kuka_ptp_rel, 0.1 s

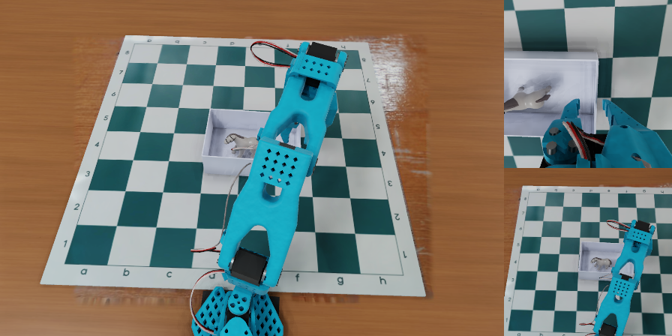R joints 16 45 -49 97 109, 247 -62 52, 0 3 -100, 1 -100 -3, 24. Camera -82 -14 476, 54 3 -84, 7 -100 2

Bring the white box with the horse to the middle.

PTP_REL {A1 0.78, A2 -5.00, A3 2.65, A4 -0.07, A5 0.82}
GRIP(23.6)
